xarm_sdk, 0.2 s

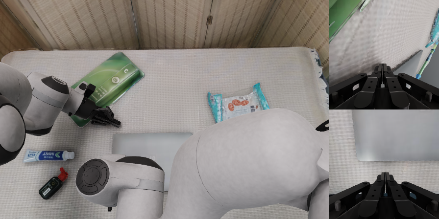R 199 116 81, -4 0 -100, 3 -100 0, 1. L 467 184 23, -20 -75 -63, 11 -65 75, 1. Camera 152 -39 863, 41 4 -91, 2 -100 -3
right.set_servo_cartesian([198.7, 116.1, 80.6, -179.9, 2.6, 1.5])
right.set_gripper_position(13)
left.set_servo_cartesian([467.2, 184.5, 23.1, 129.9, 12.5, -4.9])
left.set_gripper_position(13)

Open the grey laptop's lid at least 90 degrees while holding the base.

right.set_servo_cartesian([193.7, 112.9, 57.0, -180.3, 2.5, 2.0])
right.set_gripper_position(0)
left.set_servo_cartesian([462.1, 185.4, 24.0, 129.9, 12.3, -4.9])
left.set_gripper_position(0)
